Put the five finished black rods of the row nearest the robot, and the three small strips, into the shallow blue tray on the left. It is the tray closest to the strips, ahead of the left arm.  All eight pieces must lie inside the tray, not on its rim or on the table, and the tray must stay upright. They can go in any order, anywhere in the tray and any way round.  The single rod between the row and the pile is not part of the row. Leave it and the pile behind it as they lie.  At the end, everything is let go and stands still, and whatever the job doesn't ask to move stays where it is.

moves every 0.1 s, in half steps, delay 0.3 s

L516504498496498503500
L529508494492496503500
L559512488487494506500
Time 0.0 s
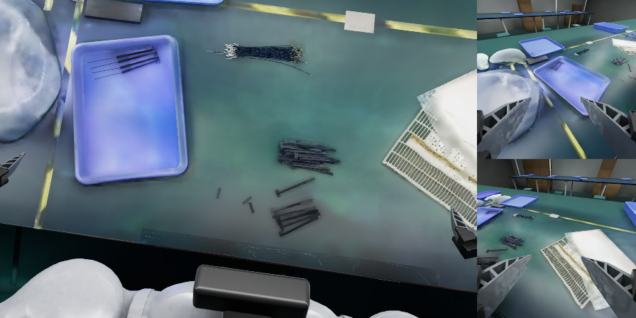C578 R609726277481555581597499523081e591660160 L389729306551559563578500437083e385639214

L578518483481492509500
L614520479475492509487
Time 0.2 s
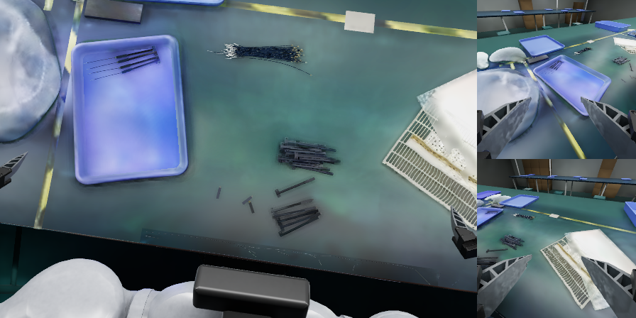C578 R609726277481555581597499523081e591660160 L391730306549560563579500438083e385639213

L628524477472488514487
L642524475470488514479
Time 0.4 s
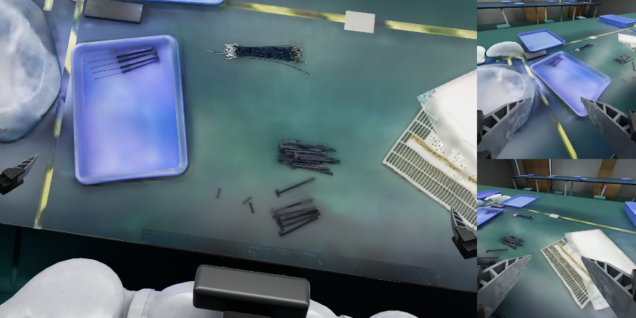C578 R609726277481555581597499523081e591660160 L397732305545566561581499441083e386637212

L644526473466488515485
L648526474464490515479
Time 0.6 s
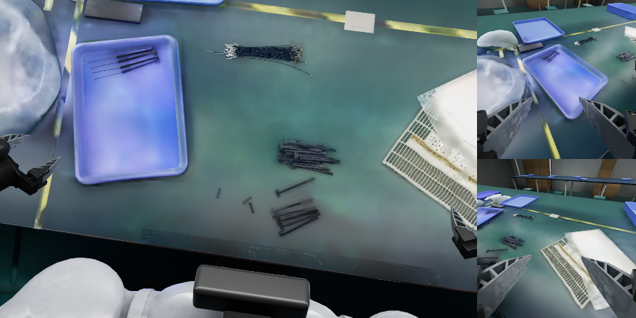C578 R609726277481555581597499523081e591660160 L408735303538574556584497446074e387634211

L650524478465490513486
L653526479467490512479
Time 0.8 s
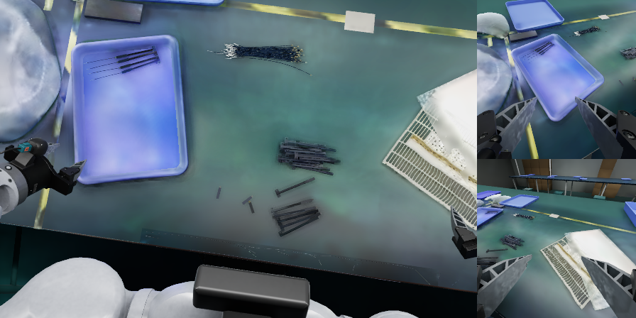C578 R609726277481555581597499523081e591660160 L420738300529583548588497452060e387634212

L653530479466492515485
L656538477466492515479e539622713
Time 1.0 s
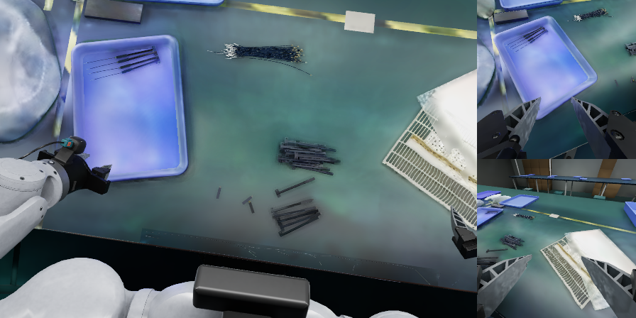C578 R609726277481555581597499523081e591660160 L434742297521590537591496459047e384640220

L662544474466492515486e580626719
L658546475469494512493e609610691
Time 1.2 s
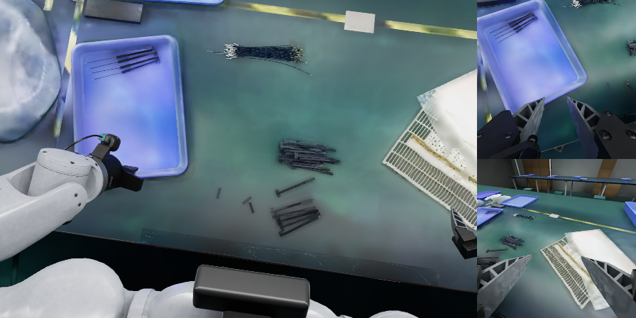C578 R609726277481555581597499523081e591660160 L446745295514595528594496466033e383649234

L643546481477498507500
L605540486486498504500
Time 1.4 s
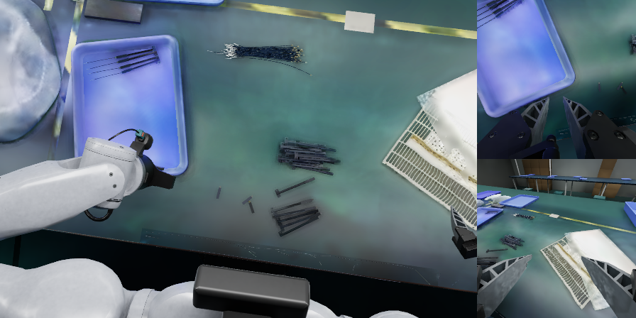C578 R609726277481555581597499523081e591660160 L459749293507598516596498472020e387660253

L579536487490498503500
L549526489494500503500e555504545
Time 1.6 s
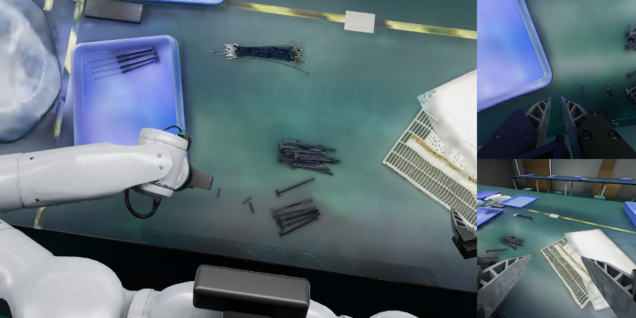C578 R609726277481555581597499523081e591660160 L474754290502600506597499475017e397670271

L531516494e537488535
L510504503
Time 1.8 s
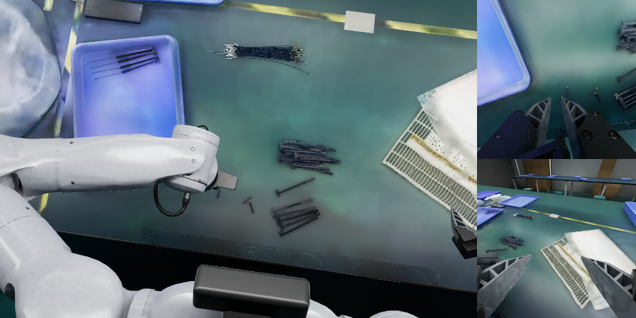C578 R609726277481555581597499523081e591660160 L484757289501600502597500476017e407676280

hold
hold
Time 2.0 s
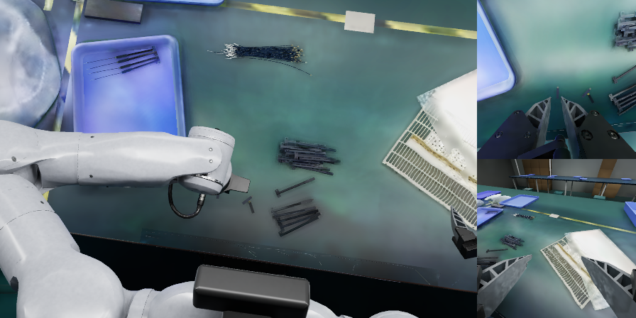C578 R609726277481555581597499523081e591660160 L488760288500600500597500476017e412677284

hold
L500512498
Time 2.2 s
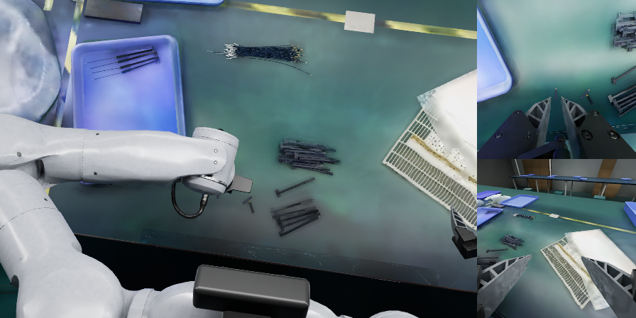C578 R609726277481555581597499523081e591660160 L489760288500600500597500475017e413676285

L499524496
L497538492
L497544490e511502507
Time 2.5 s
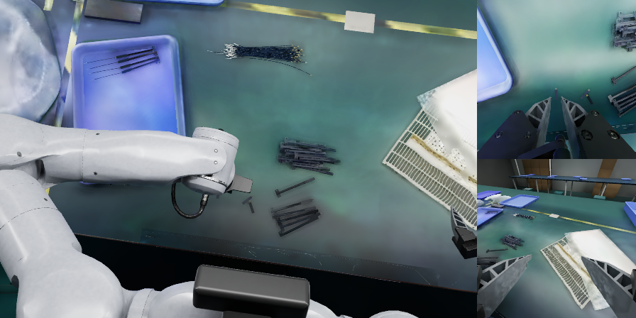C578 R609726277481555581597499523081e591660160 L489761288500600500597500475017e413676285

L497538492e511498509
L496526501
